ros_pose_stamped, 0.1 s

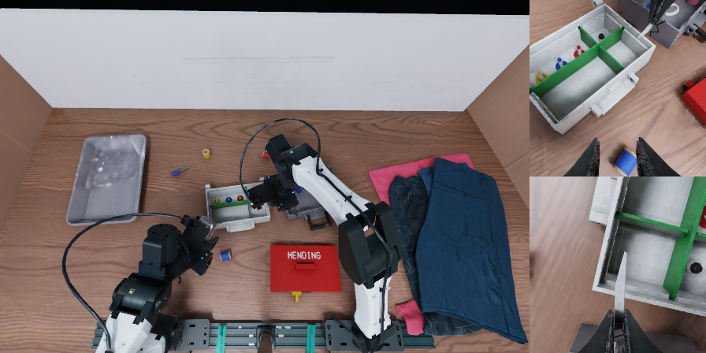R 341 -12 89, -12 29 -95, 92 40 0, 6. L 224 144 155, 59 -47 -66, -56 -82 8, 21. Camera 41 18 876, 45 -1 -89, 0 -100 1
right_pose: {position: {x: 0.3410, y: -0.0120, z: 0.0890}, orientation: {x: -0.542, y: -0.826, z: -0.088, w: 0.131}}
right_gripper: {position: 0.0056}
left_pose: {position: {x: 0.2238, y: 0.1443, z: 0.1553}, orientation: {x: 0.874, y: -0.252, z: 0.384, w: 0.157}}
left_gripper: {position: 0.0213}

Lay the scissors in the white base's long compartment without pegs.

right_pose: {position: {x: 0.3458, y: 0.0301, z: 0.1085}, orientation: {x: -0.577, y: -0.799, z: -0.117, w: 0.123}}
right_gripper: {position: 0.0000}
left_pose: {position: {x: 0.2239, y: 0.1444, z: 0.1554}, orientation: {x: 0.874, y: -0.252, z: 0.384, w: 0.158}}
left_gripper: {position: 0.0211}
